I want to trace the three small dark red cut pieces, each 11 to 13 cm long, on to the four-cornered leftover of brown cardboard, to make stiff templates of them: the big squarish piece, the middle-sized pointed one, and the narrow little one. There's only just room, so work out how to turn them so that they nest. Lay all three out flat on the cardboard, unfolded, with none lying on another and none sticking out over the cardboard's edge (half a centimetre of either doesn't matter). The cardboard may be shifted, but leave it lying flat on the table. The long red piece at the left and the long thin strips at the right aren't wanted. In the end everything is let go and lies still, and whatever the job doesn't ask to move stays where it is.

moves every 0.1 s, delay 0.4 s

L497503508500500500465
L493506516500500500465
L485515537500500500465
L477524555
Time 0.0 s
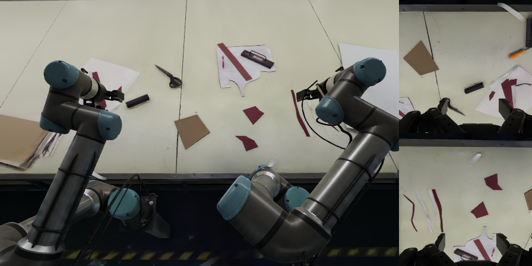C558 R612669398497590544400497499088 L408667397500589546400500499088

L470533571499500500476
L465539582499501500491
L462543588498501500500
L461547590496502500500
L461550590494502500500
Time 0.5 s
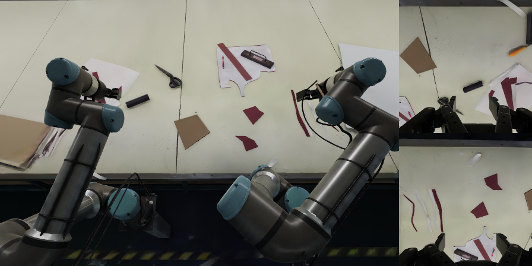C558 R612669398497590544400497499088 L405670404500589546400500499057

L461553590493503500500
L461555589491504500500
L461557588490504500500
L462559586488505501500
L463561585487505501500
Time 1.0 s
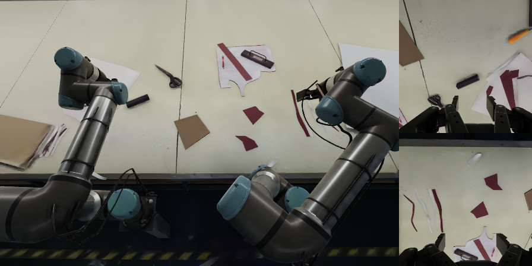C558 R612669398497590544400497499088 L393683429500590543400500500053

L464564583486506501500
L464566582485506502500
L465569580485506502500
L466571578484506502500
L467574575484506502500
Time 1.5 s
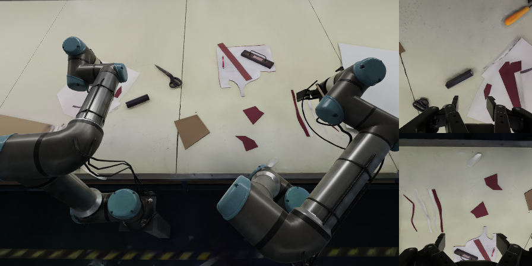C558 R612669398497590544400497499088 L381700455502595532400500505053

L467576573484506502500
L469580569485506502500
L470583566486506503500
L473588559488505502500
L475591553490504502500
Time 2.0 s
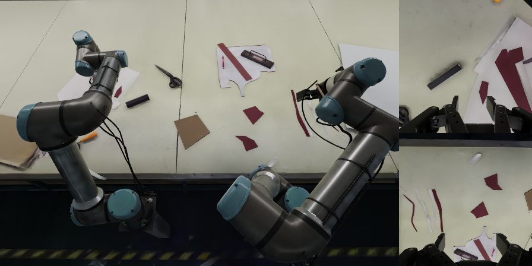C558 R612669398497590544400497499088 L370720479502599516401500511053

L481587541493503501500
L485581531496502501500
L490565520
L494550512
L496532507
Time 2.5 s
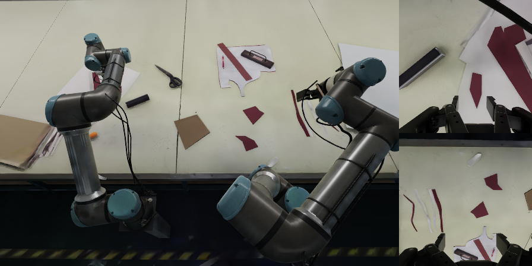C558 R612669398497590544400497499088 L361745499501600502401500517053

L498519504
L498510502
L499505501
L499503501
L499502501
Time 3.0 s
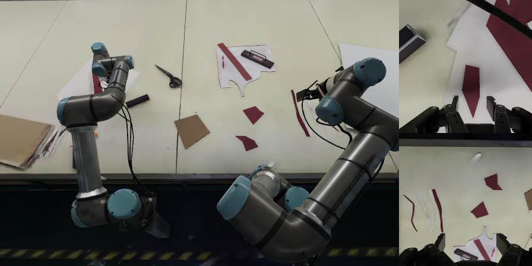C558 R612669398497590544400497499088 L358763504500600500402500518053

hold
hold
hold
hold
hold
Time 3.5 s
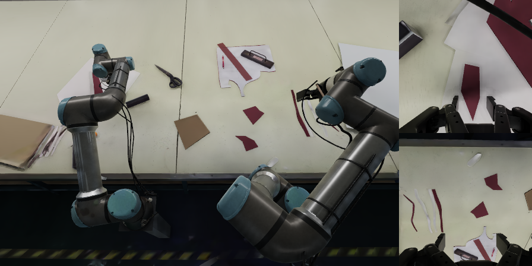C558 R612669398497590544400497499088 L358765505500600500402500518053

L500500499
L500500498
L500500497
L500501496
L500500496
L500499496
L500499496
L500499496
L500499496
L500499496
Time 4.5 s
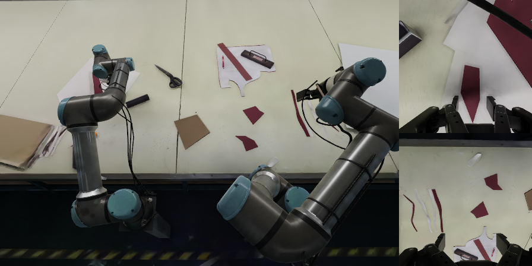C558 R612669398497590544400497499088 L358766504500600500402500518053

L500499496
L500499496
L500499496
L500499496
L500499496
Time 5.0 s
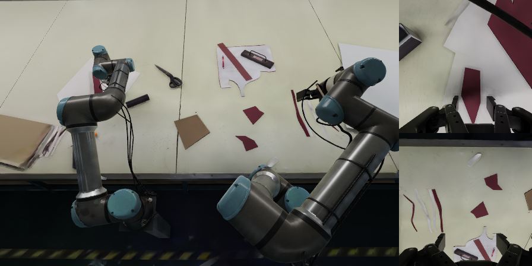C558 R612669398497590544400497499088 L358766503500600500402500518053

L500499496
L500499496
L501498497
L501499498
L500500499
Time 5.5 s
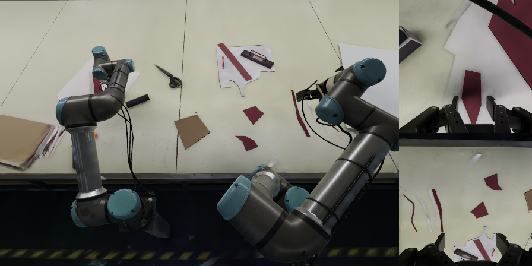C558 R612669398497590544400497499088 L358767502500600500402500518053

L500501499
L500501500
L500502500
L500502500
L500503499
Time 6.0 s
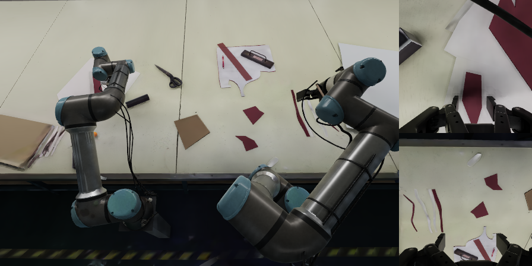C558 R612669398497590544400497499088 L358767501500600500402500518053

L500504499
L500504499
L500505499
L501505499
L501506499
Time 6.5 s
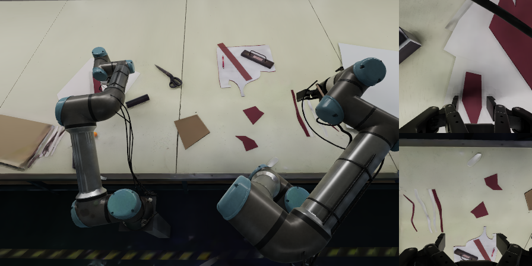C558 R612669398497590544400497499088 L358767501500600500402500518053

L501506499
L501506499
L501506499
L501506500
L501506499
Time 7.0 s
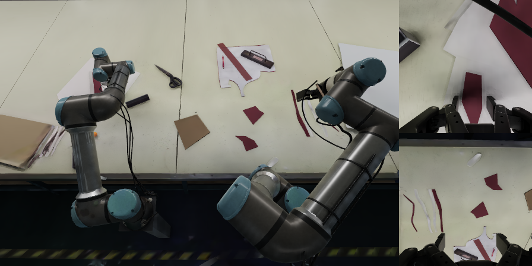C558 R612669398497590544400497499088 L358768501500600500402500518053

L500500500
hold
L500499500
L500498499
hold
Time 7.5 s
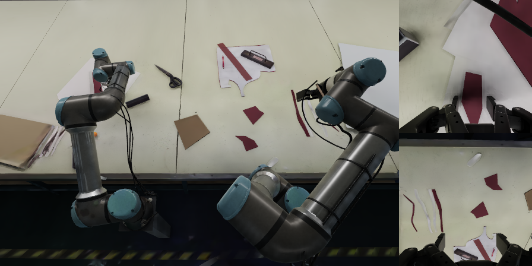C558 R612669398497590544400497499088 L358769501500600500402500518053

hold
L501498499
L501498499
L501498499
hold
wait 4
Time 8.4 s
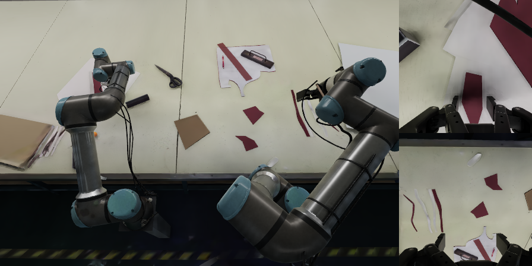C558 R612669398497590544400497499088 L358769501500600500402500518053

L500501500500500500460
L500501500500500500460
L500501500500500500460
hold
L500500501500500500460
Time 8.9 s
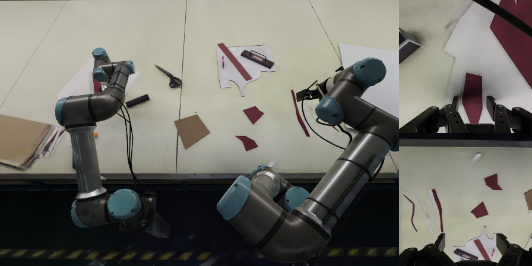C558 R612669398497590544400497499088 L358768501500600500402500518053

L500501500500500500465
L500501500500500500465
L500501500500500500465
hold
hold
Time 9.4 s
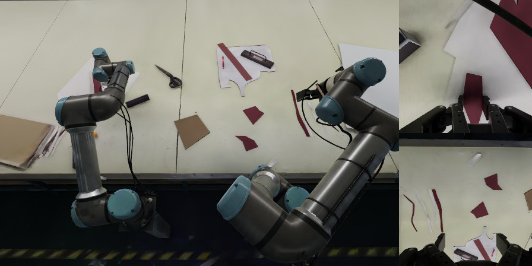C558 R612669398497590544400497499088 L358768501500600500402500518036

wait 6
L501493499
L503485498
L514470490500505500490
L526455483500510500490
L540449474501520500490
L550450466501529500490
L557456461501538500490
L561462458501544500490
L563468457501549500490
L564473456500552500490
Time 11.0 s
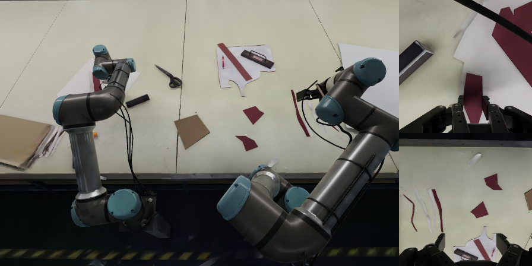C558 R612669398497590544400497499088 L363761497500600499403500526036

L565478456500553500490
L565481455500554500490
L565484455501555500490
L565486455501556500490
L565488455501556500490
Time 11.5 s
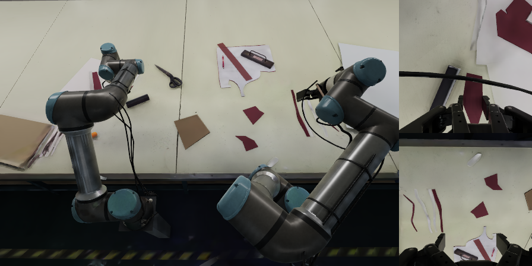C558 R612669398497590544400497499088 L382750485500600500425500566036

L564490455501557500490
L564492455500557500490
L564494456500557500490
L564496456500557500490
L565498456501557500490
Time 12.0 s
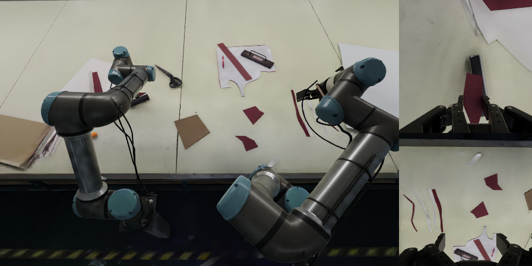C558 R612669398497590544400497499088 L402746472500600500473500596036

L565500455501556500490
L565501455501556500490
L565504455501556500490
L564506455500556500490
L564509455500555500490
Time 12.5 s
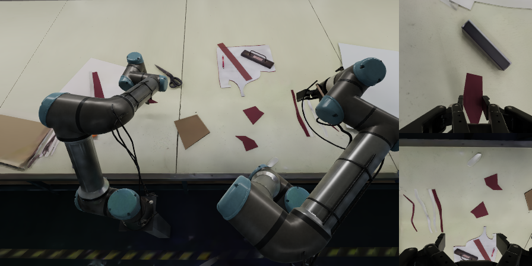C558 R612669398497590544400497499088 L423746460500600499532501595036

L565512456500554500490
L565516456500552500490
L565520456501551499490
L561527458501545499490
L558533460501540499490
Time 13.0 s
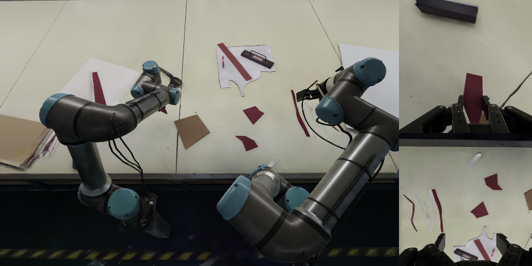C558 R612669398497590544400497499088 L443748447500600499579501561036

L547537467501529500490
L537539474500519500490
L525535483500511500490
L515529490500506500490
L508519495
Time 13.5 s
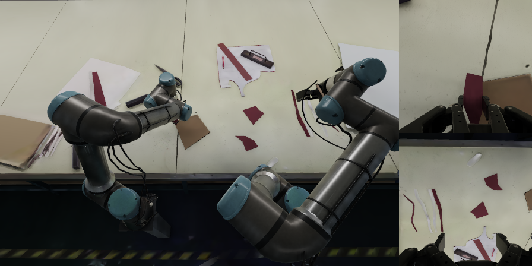C558 R612669398497590544400497499088 L462755434500600500599500515036

L504511497
L502505499
L501502500
hold
hold
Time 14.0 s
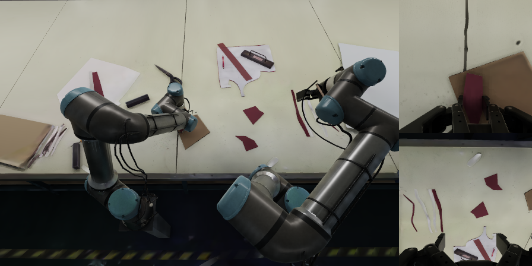C558 R612669398497590544400497499088 L470765429500600500600500502036

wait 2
R494507500500500500460 L500499500500500500514
R489513499500500500460 L500499500500500500510
R475532498499497500460 L500499500500500500510
R463548497498493500490 L500499500500499500510
R456561496496481499460 L499491500500499500510
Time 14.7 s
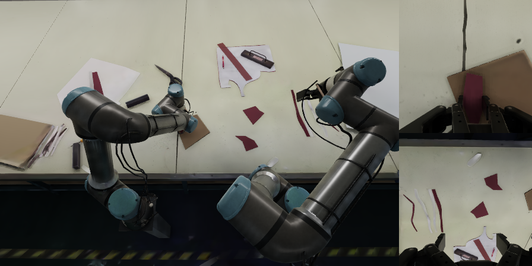C558 R612669398497590544400497499088 L470766429500600500600500502036

R452569495493470499473 L499484500
R453571494491458497483 L489465498
R456571494489449496483 L479448497
R459569494488443494500 L462438494500500500540
R463568494488439493500 L448433491500500500540
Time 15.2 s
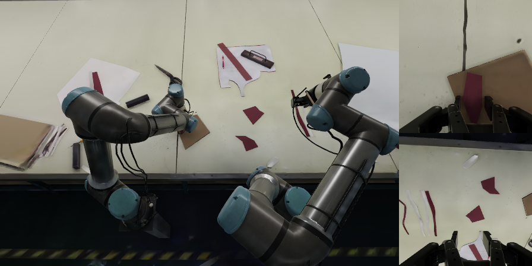C558 R605679397494590542400497493047 L470766429500600500600500502046

R465567494488437491500 L435436488500500500540
R468567494489436489500 L427439486500500500540
R470567495491435487500 L420445484500500500531
R472568495492435486500 L416451483500500500515
R474569496494436486500 L413456482
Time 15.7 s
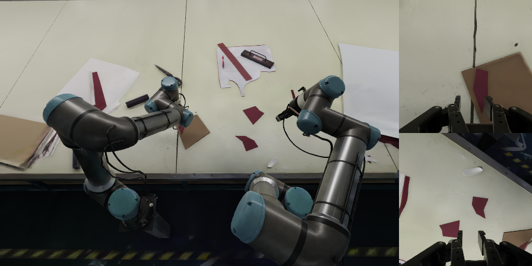C558 R592700395482595526417499444030 L462751427500600499600500502051

R475571496496437486500 L410459482
R476575497498439486500 L409463481
R477578497500442487500 L407466481
R479584497501451489500 L407470481
R481588497501459490500 L408473481
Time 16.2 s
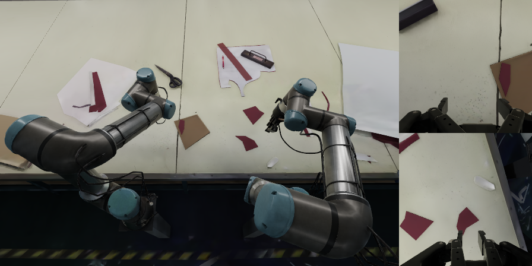C558 R583720394485599505470500404030 L439734422500600500600500502087

R485584497501472493500 L416477483
R488579497501482496500 L425481485
R492563497501490498500 L441487488
R495549498500495499500 L456490491
R497531498 L471494494
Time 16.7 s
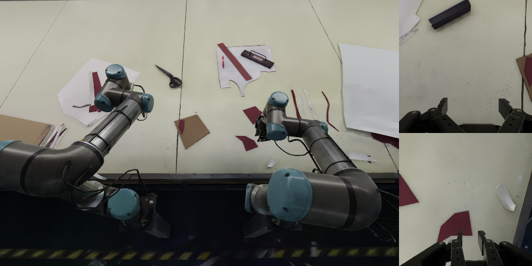C558 R576744393497600500526500403030 L411725416500600499600500502088

R498519499 L483496497
R499510499 L491498499
R500505499 L495498500
R500503499 L497499500
L498499500
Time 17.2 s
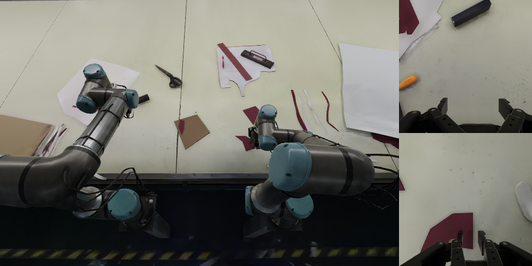C558 R574762393500600500537500407030 L395721412500600499600500502088

hold
hold
hold
hold
hold
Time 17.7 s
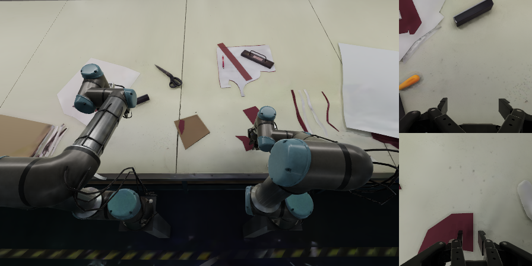C558 R574764392500600500537500407030 L393721412500600499600500502088

hold
R500501500
R501502500
R501503500
R501504500
R501504500
R502504500
R501504500
R501504500
R501504500
R501504500
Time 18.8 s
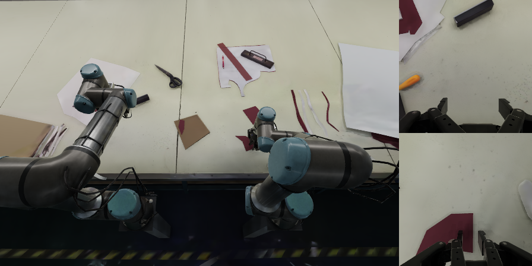C558 R574765392500600500538500407030 L393720412500600500600500502088

R501504500
R501504500
R501504500
R501503500500500500470
R501502500500500500470
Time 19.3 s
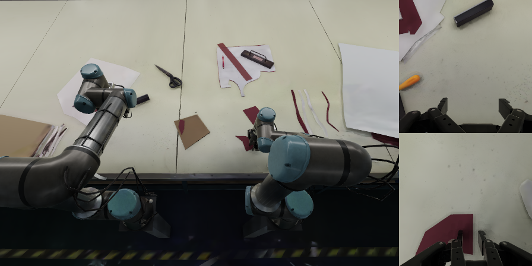C558 R574766392500600500538500407030 L393720412500600500600500502088

R500501500500500500470
hold
R500500500500501500486
R500500500500501500492
R500500500500501500492
